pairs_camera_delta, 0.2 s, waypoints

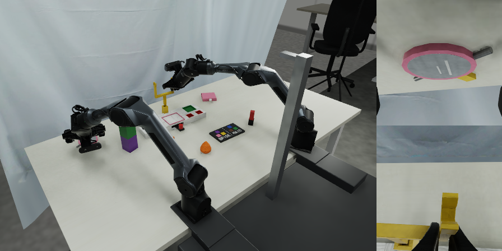R -73 -183 1326, -39 28 88, 83 -31 47, 8. L -436 45 1155, -25 24 94, -93 20 -30, 100. Camera 722, 0 -84 -54

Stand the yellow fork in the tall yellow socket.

R: position x=+0 y=+6 z=+4 rotation rx=-0.1 ry=+0.1 rz=+0.2 grip=-8 | L: position x=+0 y=+0 z=+0 rotation rx=+0.0 ry=+0.0 rz=+0.1
